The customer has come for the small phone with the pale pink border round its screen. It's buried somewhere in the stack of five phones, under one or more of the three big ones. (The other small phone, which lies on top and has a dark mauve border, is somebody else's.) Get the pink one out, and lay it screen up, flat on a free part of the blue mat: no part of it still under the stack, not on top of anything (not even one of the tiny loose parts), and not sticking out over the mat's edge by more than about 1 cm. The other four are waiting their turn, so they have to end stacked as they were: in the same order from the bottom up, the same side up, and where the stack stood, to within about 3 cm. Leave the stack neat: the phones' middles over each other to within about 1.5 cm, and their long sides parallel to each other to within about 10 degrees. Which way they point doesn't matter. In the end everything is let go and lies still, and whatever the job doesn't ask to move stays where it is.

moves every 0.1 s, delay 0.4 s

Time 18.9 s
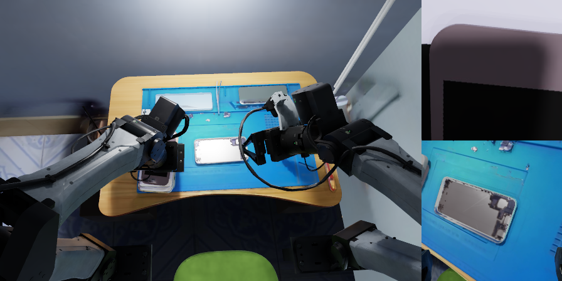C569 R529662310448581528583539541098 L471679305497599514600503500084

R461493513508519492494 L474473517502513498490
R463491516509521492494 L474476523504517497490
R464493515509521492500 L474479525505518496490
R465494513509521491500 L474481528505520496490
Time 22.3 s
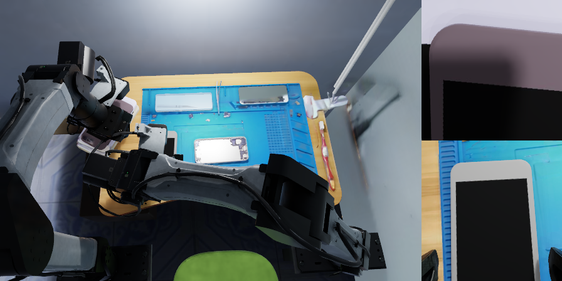C569 R470673304500585553600502497088 L443665322505599513593500463084

R507501507504501495500 L500495502
R507501507504501495500 L500495502
R507501506504501495500 L500496502
R507501507505501495500 L500496502
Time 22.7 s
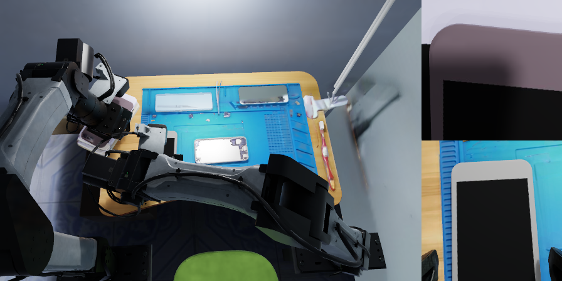C569 R470673304500584554600502497088 L444664323506599514593499463084

R507501507505501495500 L500496502
R507501507504501495500 L500496502
R507501507504501495500 L500496502
R507501507504501495500 L500496502
R507501506504501495500 L500496502
R507501506504501495500 L500496501
R507501507505501495500 L500497501
R507501507505501495500 L500497501
R507501507504501495500 L500497501
R510488507504501495500 L500497501
R512475507504501495500 L500497501
R524471509503497498500 L500497501
R537468511502494502500 L500497501
R537472509502493503500 L500498500
R536477513501492506500 L506498496501498500490
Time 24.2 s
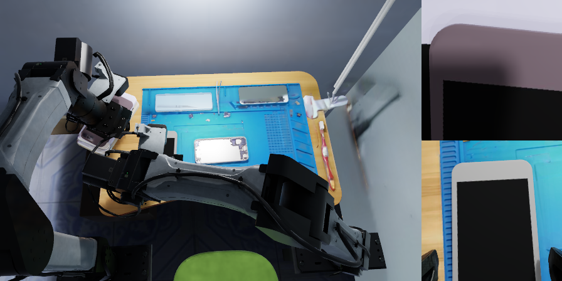C569 R470673304500584554600502497088 L444663323507599514593499463084

R531486512500489508500 L512499493501496500490
R539494510499487507500 L517501489500494500490
R525493509500490506500 L514505489499495501490
R520489510501490508500 L518509483497491501490
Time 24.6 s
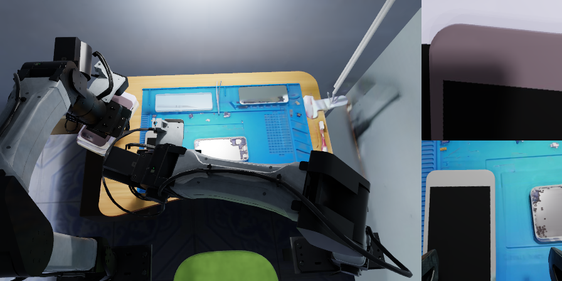C569 R481667304496585553600503501088 L444662323507599515593499463084

R523490510500489509500 L523511479497488502490
R536494508499487508500 L530510475497485502490
R526491509500490506500 L522508481498487502490
R522490508500489507500 L519507482499485502490
